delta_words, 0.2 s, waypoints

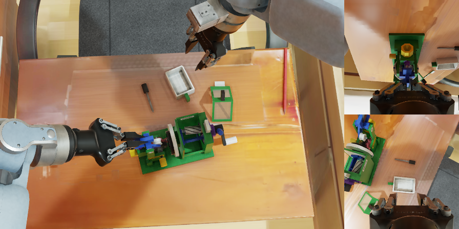R 45 973 442, -28 96 -4, -48 -10 87, 43. L -60 977 260, 77 61 20, -25 0 97, 8. Camera 1099, 0 95 31, 100 0 0

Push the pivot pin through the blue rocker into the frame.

R right 0 tipaway 0 open 1 L right 2 down 4 ccw 1 tipright 1 close 8
